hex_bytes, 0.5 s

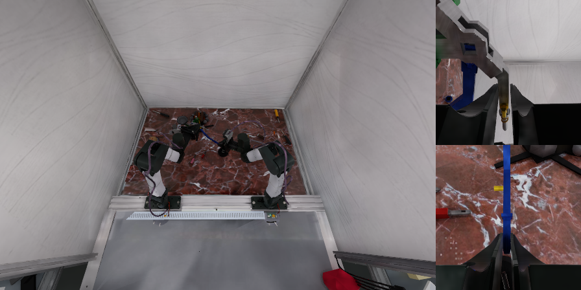R 24 889 539, -84 25 49, 50 -2 87, 8. L -111 791 611, 35 -3 94, -4 -100 -1, 10. Camera 964, 1 86 51, 100 -1 0

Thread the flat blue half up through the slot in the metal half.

83882A7EF82D7FD7B5FFF800800800800800800FFF
